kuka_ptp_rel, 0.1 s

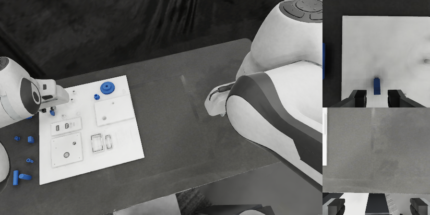R joints 1 -37 -1 -158 -1 119 46, 325 -249 316, -4 -1 -100, -1 -100 1, 77. L joints 10 41 -2 -106 2 147 54, 631 335 54, 0 0 -100, -3 -100 0, 24. Camera 167 8 790, 41 -12 -90, -30 -95 -1

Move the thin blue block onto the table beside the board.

R: GRIP(77.7)
L: PTP_REL {A1 -0.09, A2 0.49, A3 0.07, A4 0.36, A5 -0.04, A6 0.14, A7 -0.34}
